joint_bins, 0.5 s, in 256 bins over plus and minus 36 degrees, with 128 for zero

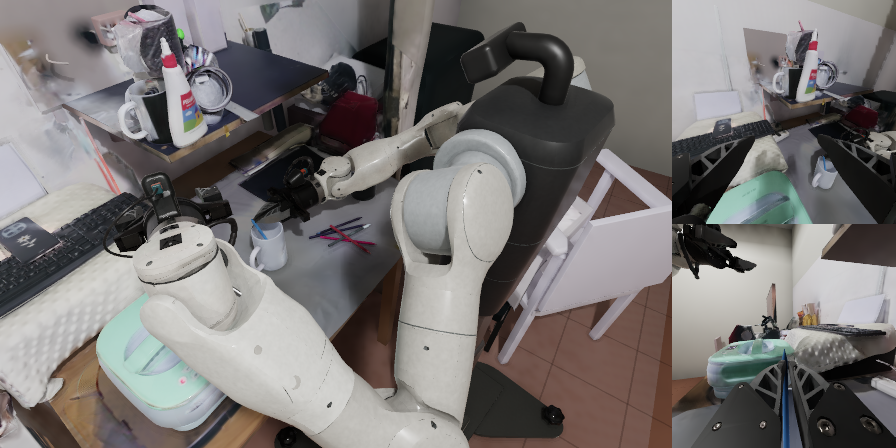R joints -36 -73 4 -65 61 -23 32, 439 195 147, 11 99 4, 99 -11 -1, 6. L joints 120 -46 -159 -122 -49 52 -49, 357 399 378, 88 -39 -28, -39 -92 2, 82. Camera -131 574 752, 48 -55 -68, -76 -65 -2

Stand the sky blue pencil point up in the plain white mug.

129 128 127 127 129 128 127 53 128 128 128 128 128 128 128 255
